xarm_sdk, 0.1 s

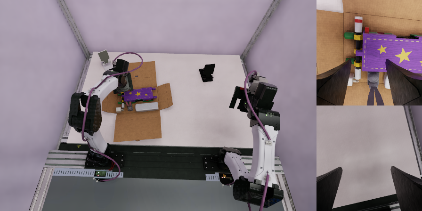R 236 -360 232, 76 -16 -62, -21 -98 0, 83. L 388 242 89, 50 10 -86, 22 -98 2, 59. Camera -187 29 930, 49 1 -87, 3 -100 0
right.set_servo_cartesian([236.2, -360.2, 232.4, 179.9, -51.4, -11.9])
right.set_gripper_position(815)
left.set_servo_cartesian([388.0, 242.5, 88.6, 178.8, -30.4, 13.3])
left.set_gripper_position(577)

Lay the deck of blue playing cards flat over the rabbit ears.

right.set_servo_cartesian([236.5, -360.2, 232.5, 179.9, -51.4, -11.9])
right.set_gripper_position(820)
left.set_servo_cartesian([418.2, 259.3, 99.9, 177.9, -31.7, 10.5])
left.set_gripper_position(676)
